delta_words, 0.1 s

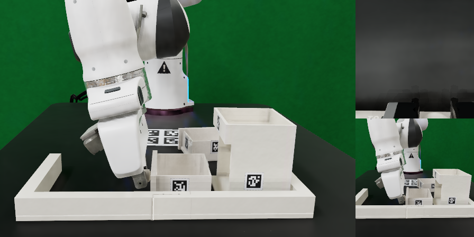R -50 217 535, 24 97 -1, -4 2 100, 19. Camera 242, 1 23 97, 100 -3 0

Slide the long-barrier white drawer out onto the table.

R left 3 up 4 away 2 tipaway 1 ccw 1 close 2
